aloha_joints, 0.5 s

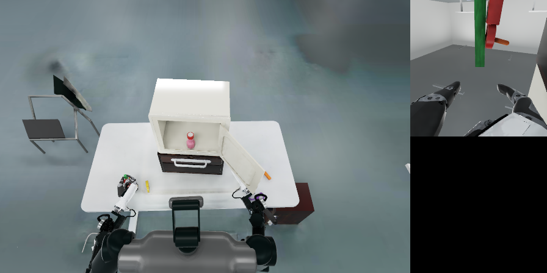R joints 2 4 96 83 81 -33 -24, 486 -247 175, 93 -35 15, 35 94 0, 47, tips 10 105 204, 8 177 212, -5 121 139, -23 127 137, -41 133 146. L joints 22 17 -92 -92 -100 23 32, 374 359 154, 89 47 0, 47 -89 0, 14, tips 4 115 198, 6 160 203, 14 120 137, 31 123 129, 49 129 136. Camera -140 -47 1267, 57 0 -82, 2 -100 1
[0.375, 0.298, -1.604, -1.603, -1.749, 0.404, 0.563, 0.15, 0.004, 0.115, 0.198, 0.006, 0.160, 0.203, 0.014, 0.120, 0.137, 0.031, 0.123, 0.129, 0.049, 0.129, 0.136, 0.039, 0.067, 1.671, 1.441, 1.422, -0.576, -0.413, 0.49, 0.010, 0.105, 0.204, 0.008, 0.177, 0.212, -0.005, 0.121, 0.139, -0.023, 0.127, 0.137, -0.041, 0.133, 0.146]

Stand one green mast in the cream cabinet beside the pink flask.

[0.439, 0.360, -1.712, -1.856, -1.916, 0.425, 0.340, 0.00, 0.004, 0.115, 0.198, 0.006, 0.159, 0.202, 0.014, 0.120, 0.137, 0.031, 0.123, 0.129, 0.049, 0.129, 0.136, 0.039, 0.067, 1.671, 1.441, 1.422, -0.576, -0.413, 0.54, 0.010, 0.105, 0.204, 0.008, 0.177, 0.212, -0.005, 0.121, 0.139, -0.023, 0.127, 0.137, -0.041, 0.133, 0.146]
